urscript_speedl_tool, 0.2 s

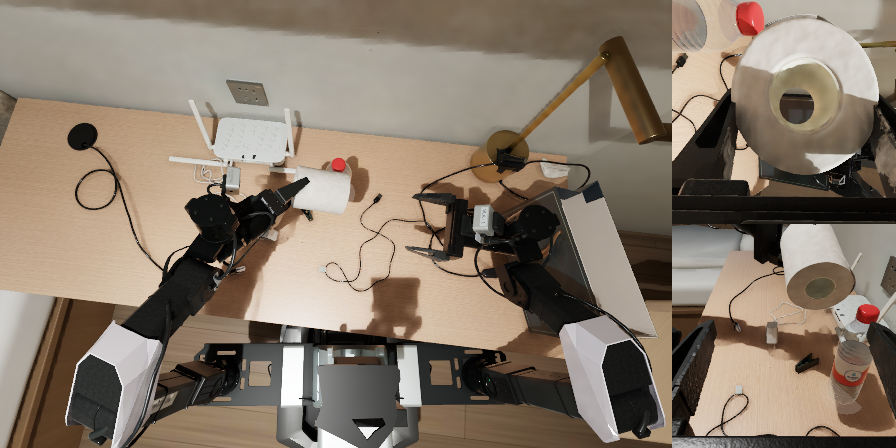R 146 577 131, -98 0 18, 18 0 98, 91. L -69 589 198, 73 26 63, 30 -95 5, 69. Camera 865, 0 98 22, 100 0 0

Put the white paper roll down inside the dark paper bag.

speedl(in_tool([0.000, 0.000, 0.000, 0.00, 0.00, 0.00]), a=5) # right
rq_move(5) # right
speedl(in_tool([-0.115, 0.044, 0.054, -0.37, -0.12, -0.22]), a=5) # left
rq_move(179) # left
